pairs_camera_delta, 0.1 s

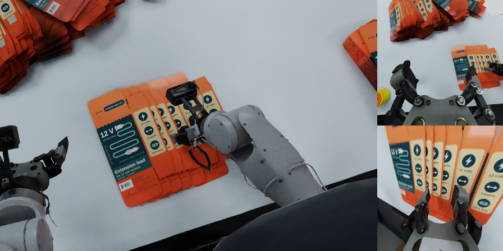R -13 21 1059, -47 6 88, 82 -35 46, 55. L -307 41 826, -18 -60 78, 97 -22 6, 120. Camera 1063, 0 -25 -97

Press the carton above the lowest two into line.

R: position x=-2 y=+2 z=+2 rotation rx=+0.0 ry=+0.0 rz=+0.1 grip=-1 | L: position x=+0 y=+0 z=+0 grip=+1
